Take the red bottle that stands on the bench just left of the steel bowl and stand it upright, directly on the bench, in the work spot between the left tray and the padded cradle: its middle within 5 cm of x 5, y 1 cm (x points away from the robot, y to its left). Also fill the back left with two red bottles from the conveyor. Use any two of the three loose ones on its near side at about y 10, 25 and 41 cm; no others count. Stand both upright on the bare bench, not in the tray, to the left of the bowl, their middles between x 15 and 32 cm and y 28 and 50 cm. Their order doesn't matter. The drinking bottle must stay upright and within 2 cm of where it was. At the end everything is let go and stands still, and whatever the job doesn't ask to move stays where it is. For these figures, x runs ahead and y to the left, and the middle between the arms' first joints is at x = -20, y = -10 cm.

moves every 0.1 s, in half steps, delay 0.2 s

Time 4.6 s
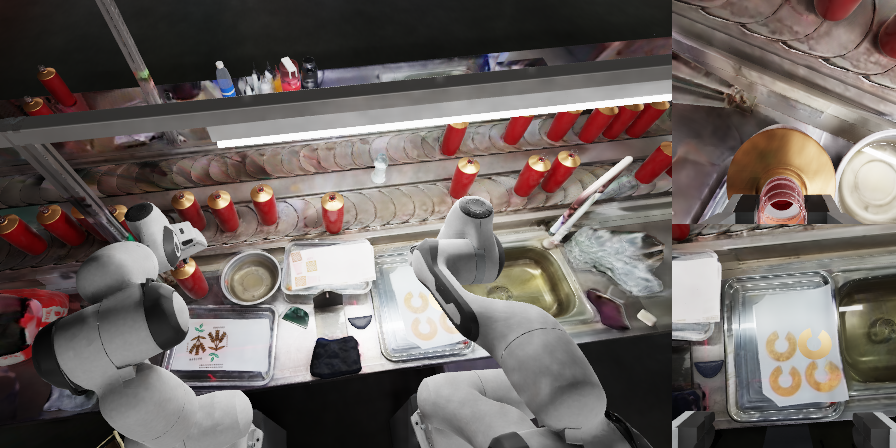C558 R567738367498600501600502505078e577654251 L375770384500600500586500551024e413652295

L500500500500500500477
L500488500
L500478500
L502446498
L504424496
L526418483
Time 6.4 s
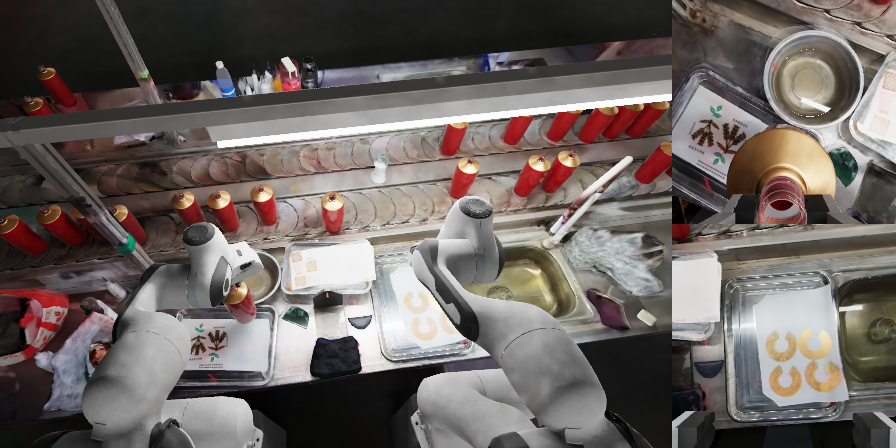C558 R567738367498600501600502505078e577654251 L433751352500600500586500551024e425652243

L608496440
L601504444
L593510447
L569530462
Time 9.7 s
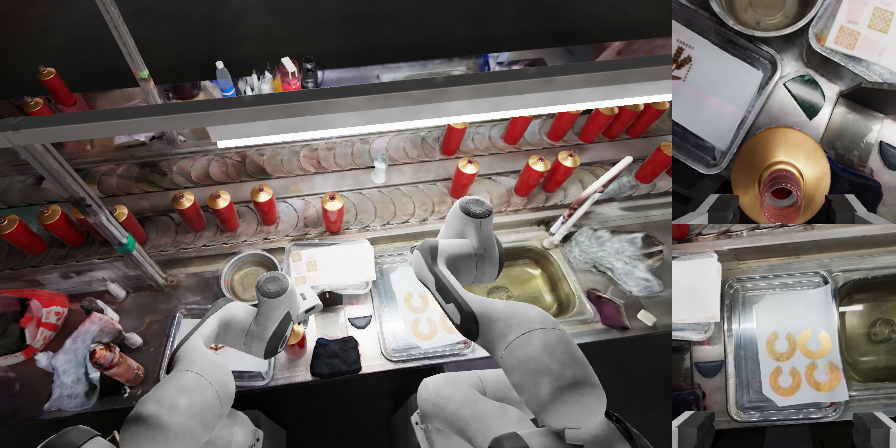C558 R567738367498600501600502505078e577654251 L465762334500600500586499551046e425652240

L449466573
L434488599500504502500
L433496609502508502500
L433502611506510503500
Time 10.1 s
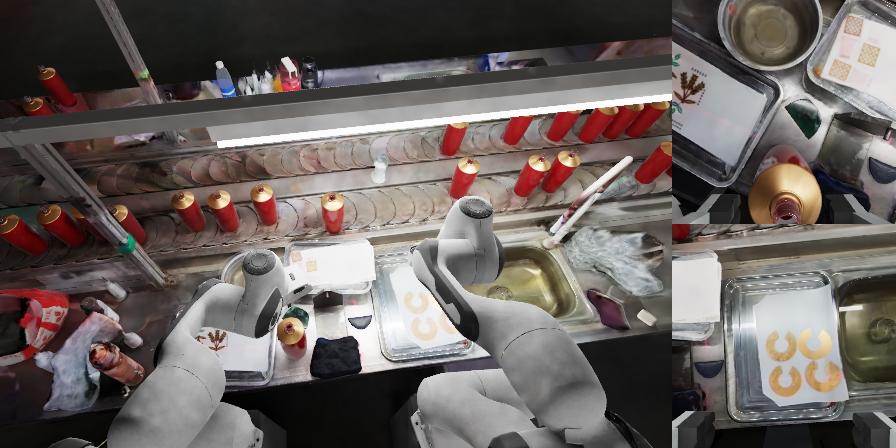C558 R567738367498600501600502505078e577654251 L455754348500600501586499550046e426652244

L431504611506512503500
L433504611508514503500
L433504611508514503500
L433506611508516503500
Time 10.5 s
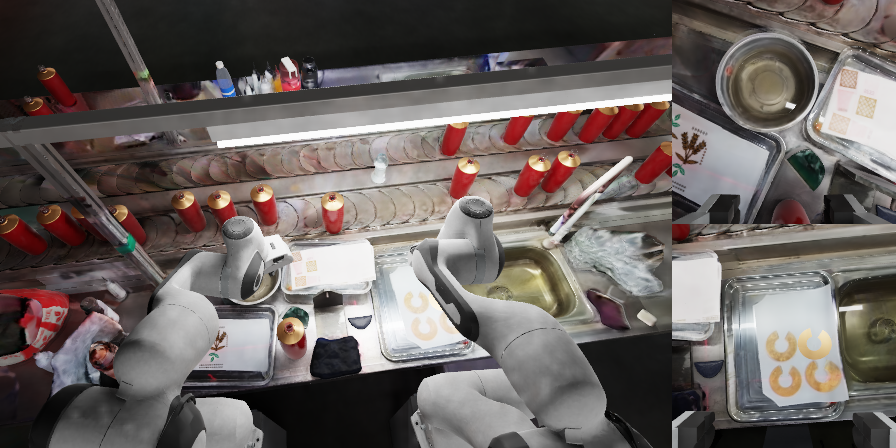C558 R567738367498600501600502505078e577654251 L440754372499600506590499543046e427648264

L433506609510516503500
L433506611510516503500
L433506609509518505500
L433504611507518505500
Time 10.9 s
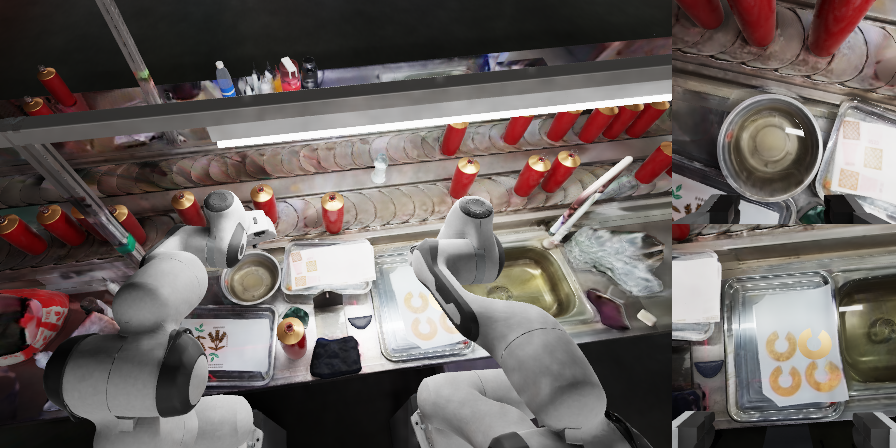C558 R567738367498600501600502505078e577654251 L425754395498599513595498532046e423649284

L432506613508516503500
L433506611508514503500
L433506611508514503500
L442506602508514503500
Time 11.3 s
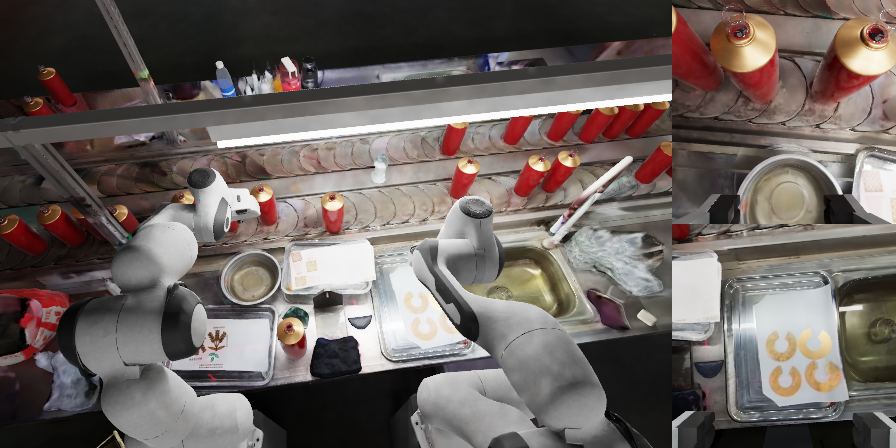C558 R567738367498600501600502505078e577654251 L408754421497598521598499518046e417655303

L445506592506512503500
L457506571504508500500
L467504559502506500500
L482504536
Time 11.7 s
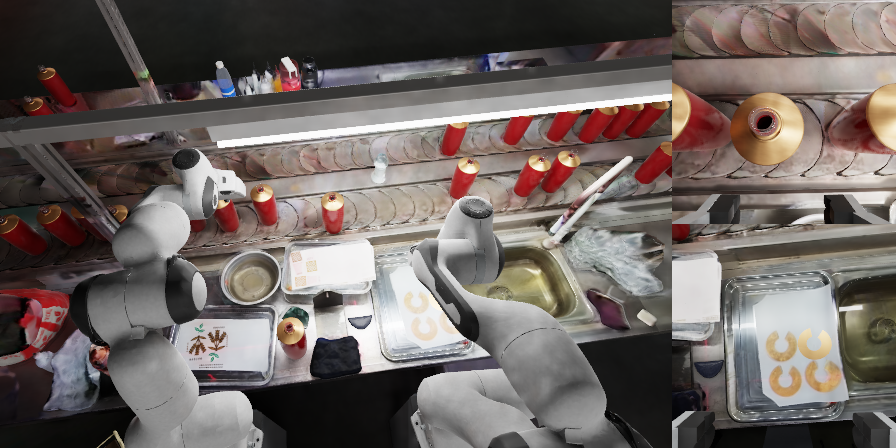C558 R567738367498600501600502505078e577654251 L397755439497597525599500511046e413662315

L489506523
L497506510
L500504504
L500506500
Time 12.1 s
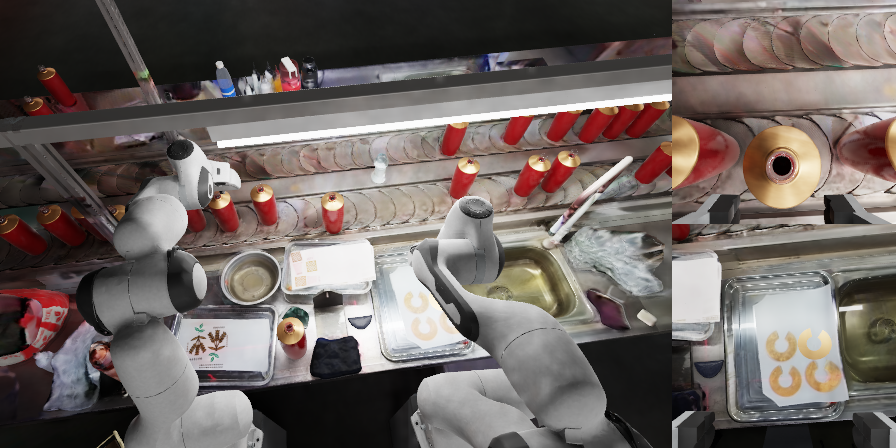C558 R567738367498600501600502505078e577654251 L395755443497597526599500510046e411665319

L500506500
L502506500
L502506500
L502504500
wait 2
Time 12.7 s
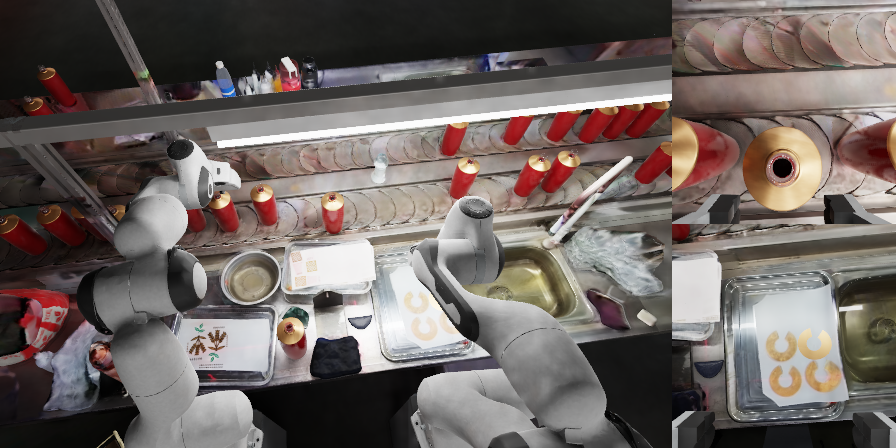C558 R567738367498600501600502505078e577654251 L395755443498597525600500510046e411666320

hold
L499516506
L499528512
L498532514
L499520512
L497510508
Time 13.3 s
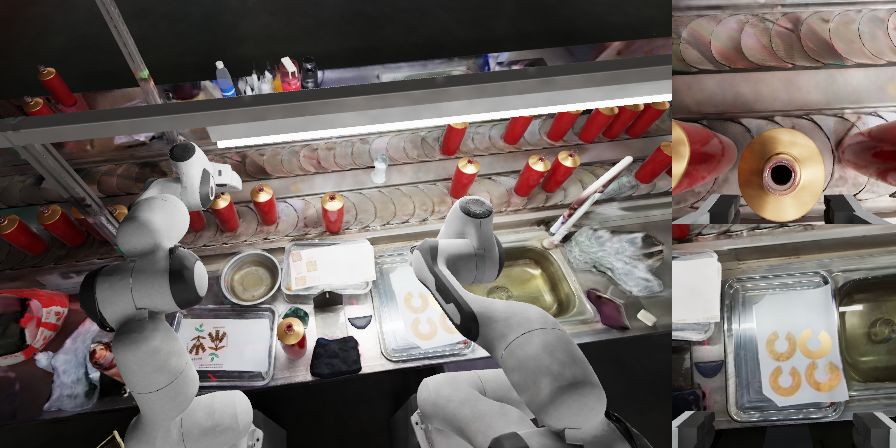C558 R567738367498600501600502505078e577654251 L395760444498597525600500510046e411667322

L497510508
L499514506
L499514506
L499512506
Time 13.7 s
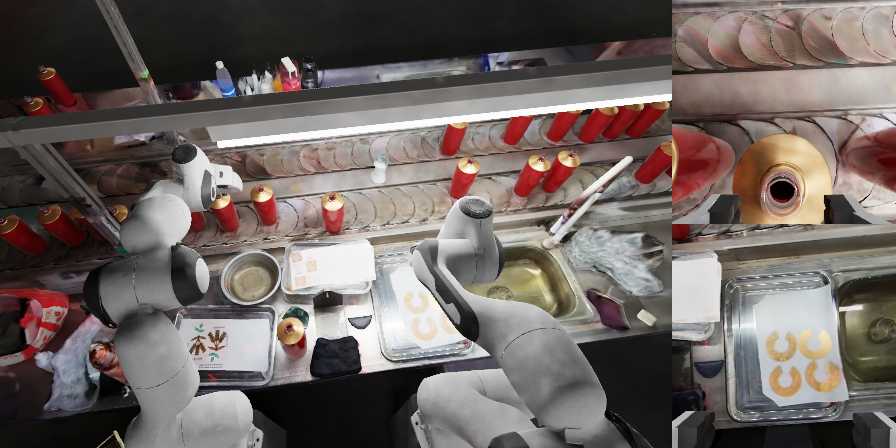C558 R567738367498600501600502505078e577654251 L395763446498597525600500510046e410670324

L497510506
L500504504
hold
hold
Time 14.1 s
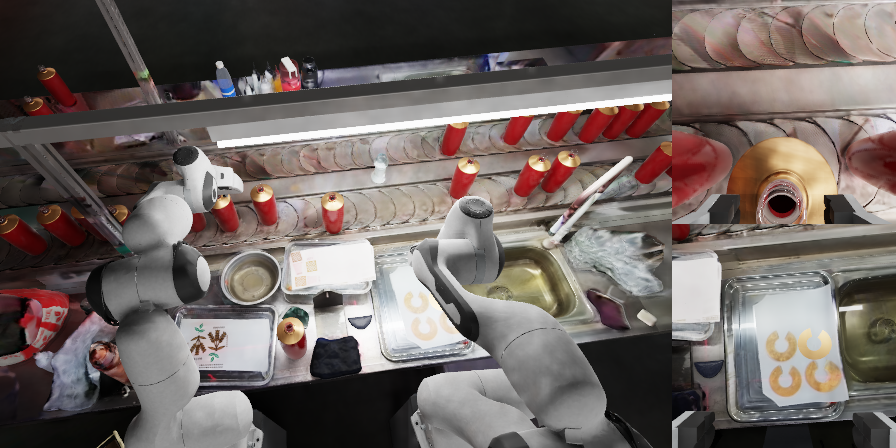C558 R567738367498600501600502505078e577654251 L394765446498597525600500510046e410671326

hold
hold
L500500500500500500460
L500500500500500500460
L500500500500500500470
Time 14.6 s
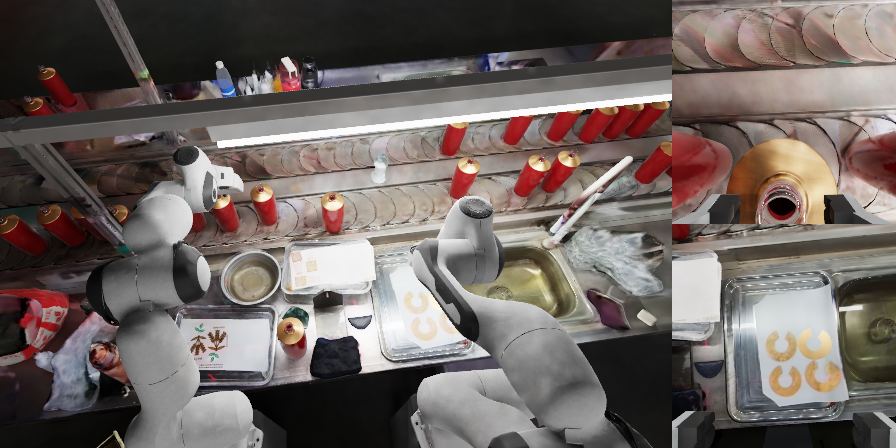C558 R567738367498600501600502505078e577654251 L394765447498597525600500510027e410671326

L500500500500500500477
L500500500500500500477
L500500500500500500477
L500488500
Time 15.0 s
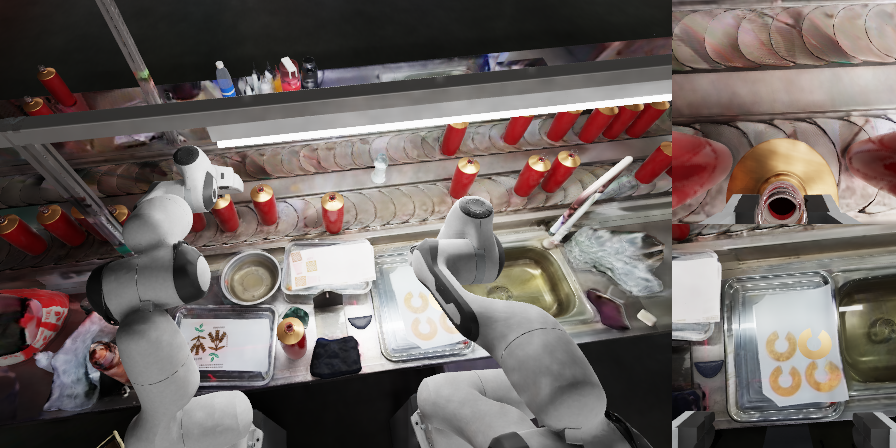C558 R567738367498600501600502505078e577654251 L394764446497597525600500510024e410669324

L500476500
L494452485500494500490
L489438471500490500490
L476450429500478500490
L465470401500466500490
L458490378498456502490
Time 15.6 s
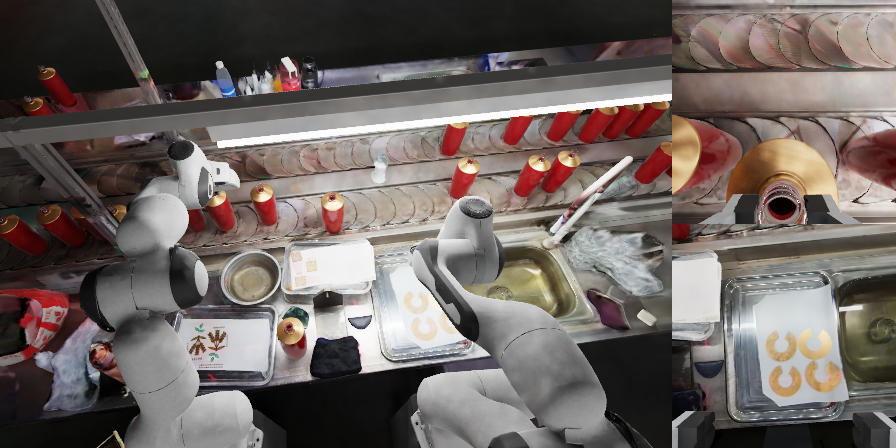C558 R567738367498600501600502505078e577654251 L391754437494597524597500523024e412663315

L458492378500448504490
L458494380500444504490
L452496380500442502490
L439496382498442502490
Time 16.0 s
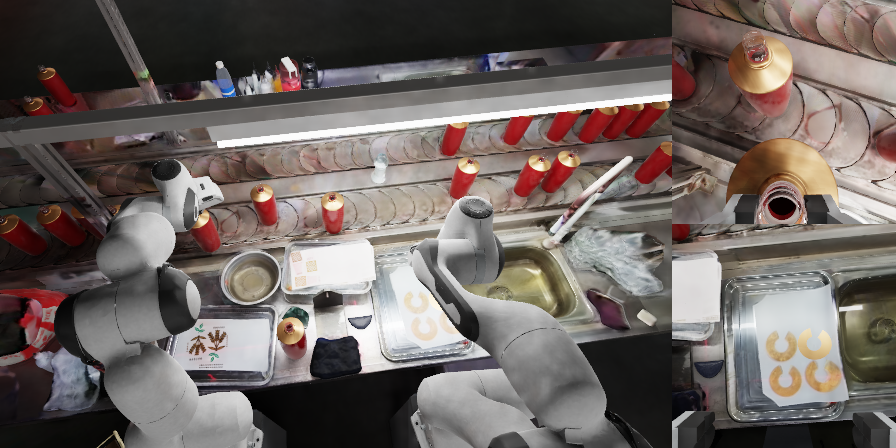C558 R567738367498600501600502505078e577654251 L381754411485597517580502560024e414654300

L435492386498444504490
L433498399498452504490
L432504407500458502490
L446526431500472502490
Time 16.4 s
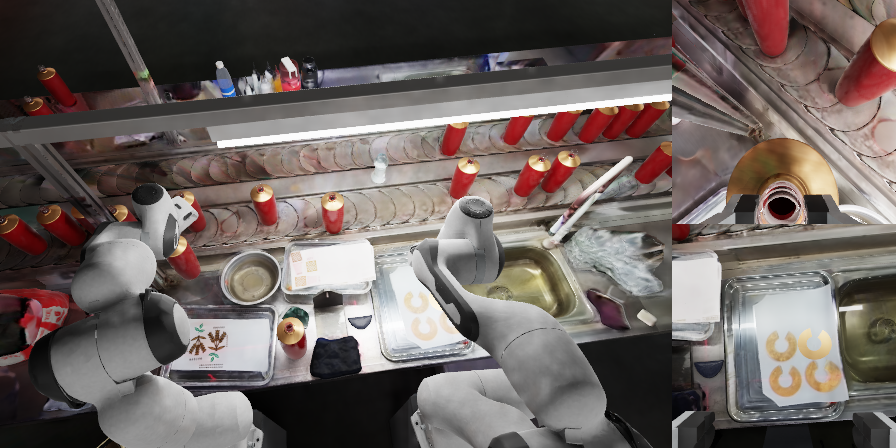C558 R567738367498600501600502505078e577654251 L366754387478597507550505587024e414649288

L461542451500482502490
L486558480502492500490
L494560497
L497542506
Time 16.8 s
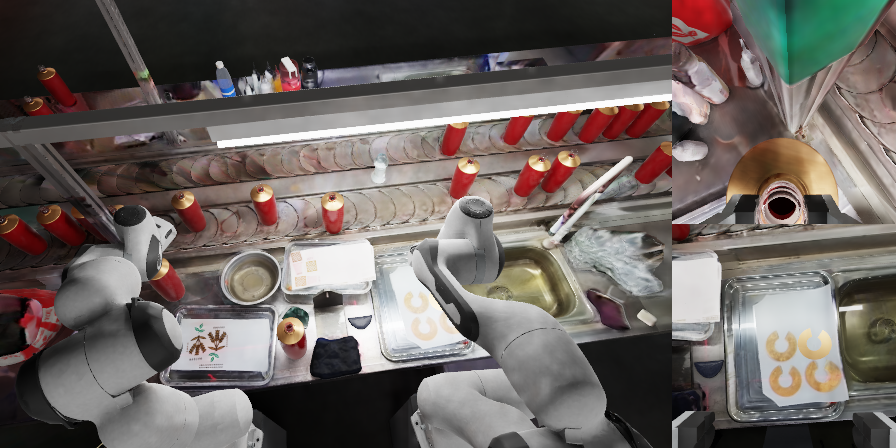C558 R567738367498600501600502505078e577654251 L360764378477597504539505592024e412649287

L498522504
L496502504
L496496502
L498496504
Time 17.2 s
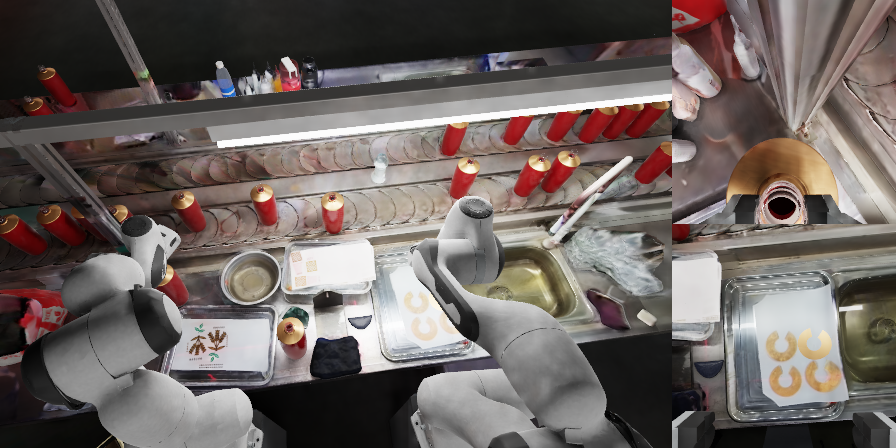C558 R567738367498600501600502505078e577654251 L360769378477597504539505592024e411651291

L498496504
L498496504
L500498502
L500498502
hold
L500504502
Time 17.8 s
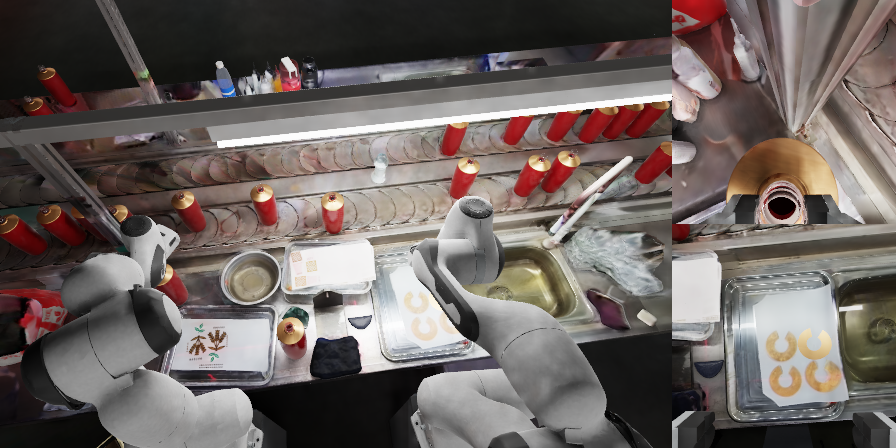C558 R567738367498600501600502505078e577654251 L360769378477597505539505592024e411651291

L500510500
L500512500
L498510500
L498506500
L500508500
L500508500
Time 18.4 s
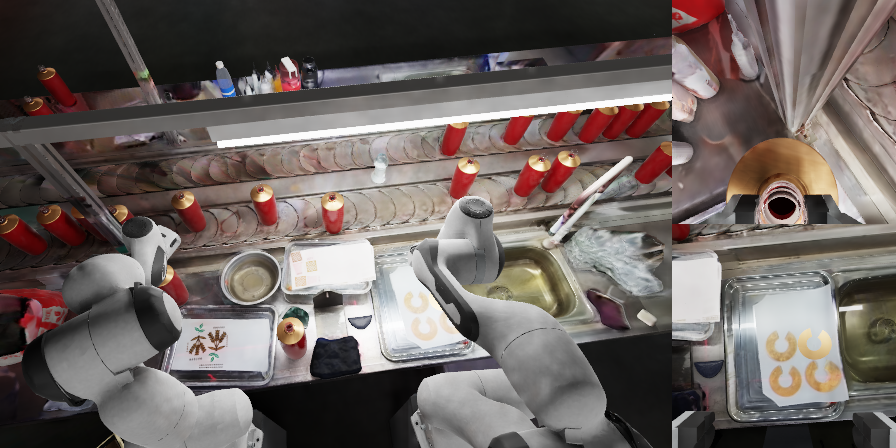C558 R567738367498600501600502505078e577654251 L359771378477597505539504592024e411651292

L500506500
L500506500
L500506500
L500506500
L502506498
L500500500
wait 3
L500500500500500500524
L500498500500500500524
L500486500500500500523
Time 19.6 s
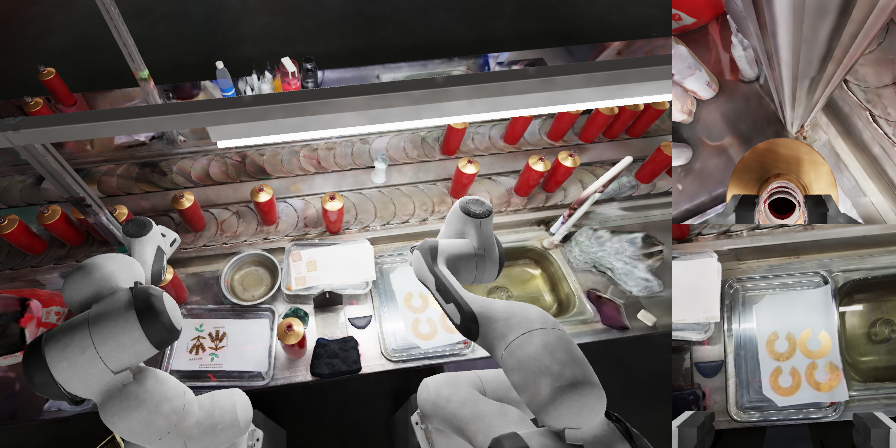C558 R567738367498600501600502505078e577654251 L359771379477597505539504592024e411651292

L500474500
L506448501
L510430503
L531434526500506500500
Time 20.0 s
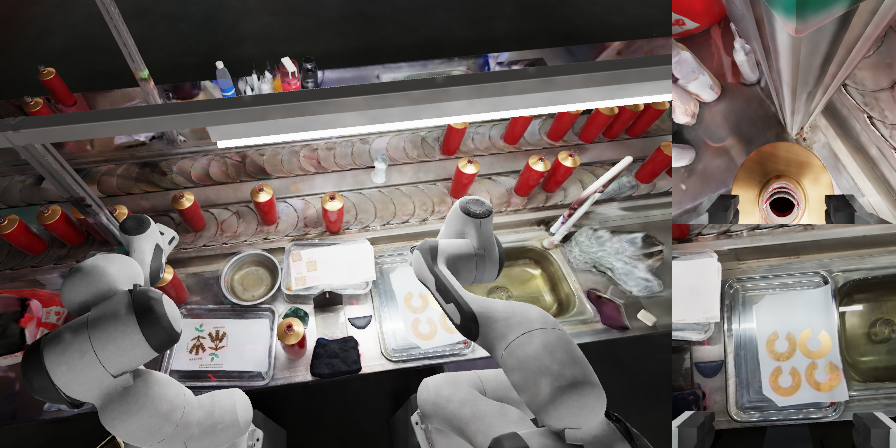C558 R567738367498600501600502505078e577654251 L359766379477597505539504592046e412650290

L551450548500510500500
L580480576500518498500
L588488589500526498500
L591498595500534498500
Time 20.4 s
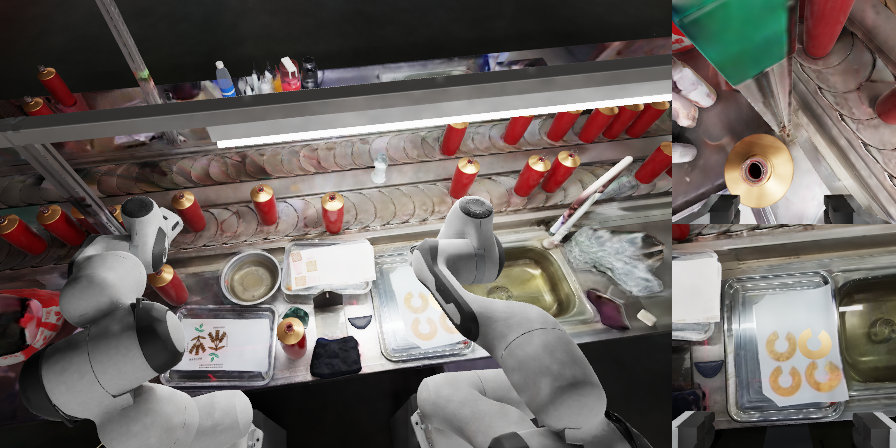C558 R567738367498600501600502505078e577654251 L369754388477597508547504588046e415649287

L589500595502538498500
L589502595502542498500
L589502595502546498500
L591502595502548498500
